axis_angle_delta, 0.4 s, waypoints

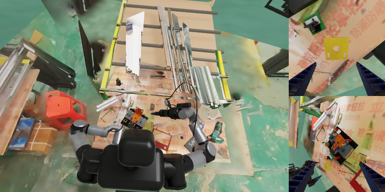R 386 -144 226, 22 70 -68, 20 -71 -67, 102. L 171 129 77, 0 0 -100, -78 -63 0, 93. Camera 10 -49 1379, 42 1 -91, 5 -100 1

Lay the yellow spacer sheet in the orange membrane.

right position: 0.0 0.0 0.0; rotation: -0.66 -0.66 0.37 0.1; gripper: 10.3
left position: 0.1 0.0 -6.4; rotation: 0.72 -0.61 -0.34 0.1; gripper: 9.4
